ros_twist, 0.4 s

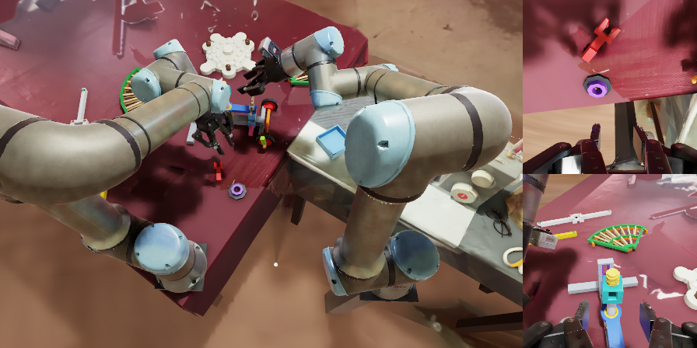R 516 127 231, 18 75 -64, 97 -23 0, 56. L 328 178 156, -44 -45 -78, 73 -68 -2, 38. Camera -198 44 975, 47 3 -88, 3 -100 -1

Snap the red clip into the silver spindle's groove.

right_twist: {linear: {x: 0.000, y: 0.000, z: 0.000}, angular: {x: 0.00, y: 0.00, z: 0.00}}
right_gripper: {position: 0.056}
left_twist: {linear: {x: -0.123, y: 0.055, z: -0.106}, angular: {x: 0.62, y: -0.85, z: -0.84}}
left_gripper: {position: 0.038}
